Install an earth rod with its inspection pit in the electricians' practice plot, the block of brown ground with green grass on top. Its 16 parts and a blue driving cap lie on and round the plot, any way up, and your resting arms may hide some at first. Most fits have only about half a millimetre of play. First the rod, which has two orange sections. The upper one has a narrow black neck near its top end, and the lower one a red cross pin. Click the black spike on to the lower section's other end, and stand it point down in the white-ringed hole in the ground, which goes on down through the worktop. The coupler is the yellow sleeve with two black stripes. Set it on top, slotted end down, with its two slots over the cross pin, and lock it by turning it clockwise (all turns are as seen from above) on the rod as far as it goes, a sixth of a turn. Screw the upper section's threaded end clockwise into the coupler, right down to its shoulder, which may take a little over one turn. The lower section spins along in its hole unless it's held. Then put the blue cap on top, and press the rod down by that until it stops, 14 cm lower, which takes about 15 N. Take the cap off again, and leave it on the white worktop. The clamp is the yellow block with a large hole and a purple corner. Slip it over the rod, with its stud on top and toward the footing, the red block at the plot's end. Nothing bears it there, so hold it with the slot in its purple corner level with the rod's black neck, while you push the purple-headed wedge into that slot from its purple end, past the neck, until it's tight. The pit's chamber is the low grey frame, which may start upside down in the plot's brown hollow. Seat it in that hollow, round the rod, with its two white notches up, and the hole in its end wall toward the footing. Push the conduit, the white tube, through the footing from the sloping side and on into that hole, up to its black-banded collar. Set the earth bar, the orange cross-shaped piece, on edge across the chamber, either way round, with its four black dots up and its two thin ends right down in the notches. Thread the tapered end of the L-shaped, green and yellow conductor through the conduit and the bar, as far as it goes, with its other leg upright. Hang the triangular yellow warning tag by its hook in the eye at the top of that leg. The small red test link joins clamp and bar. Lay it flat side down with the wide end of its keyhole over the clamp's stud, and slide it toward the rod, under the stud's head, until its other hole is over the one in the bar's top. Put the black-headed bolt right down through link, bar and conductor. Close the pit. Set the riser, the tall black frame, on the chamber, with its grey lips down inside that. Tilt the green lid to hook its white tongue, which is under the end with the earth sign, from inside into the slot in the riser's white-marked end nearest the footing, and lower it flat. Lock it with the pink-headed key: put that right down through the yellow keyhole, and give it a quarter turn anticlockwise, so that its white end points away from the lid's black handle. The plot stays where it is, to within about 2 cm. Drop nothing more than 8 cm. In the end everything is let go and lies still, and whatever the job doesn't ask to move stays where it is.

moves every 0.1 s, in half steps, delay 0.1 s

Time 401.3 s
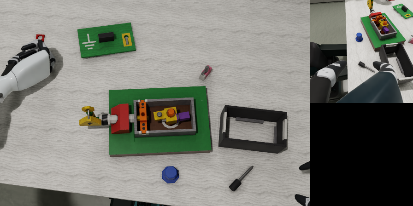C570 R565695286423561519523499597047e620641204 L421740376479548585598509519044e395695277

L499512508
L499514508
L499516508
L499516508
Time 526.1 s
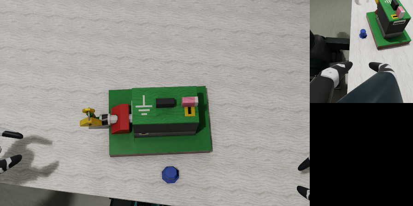C570 R564694287426567510514500599029e619640208 L433697300597519514478554581054e362642228

R504502497
hold
hold
hold
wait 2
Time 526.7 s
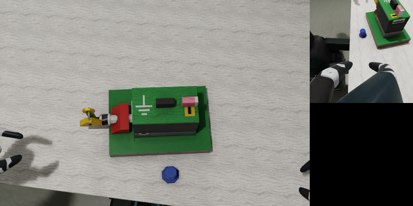C570 R565695287426566511515500599029e620640207 L433697300597519514478554581054e362642228

hold
hold
hold
hold
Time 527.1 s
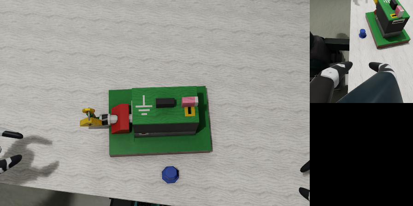C570 R565695287425566511515500599029e620640207 L433697300597519514478554581054e362642228

hold
hold
hold
hold
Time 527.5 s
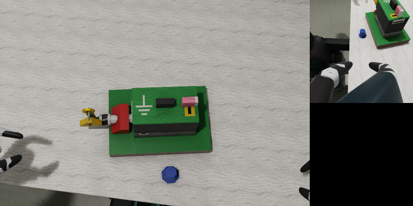C570 R565695287425566511515500599029e620640207 L433697300597519514478554581055e362642228

done
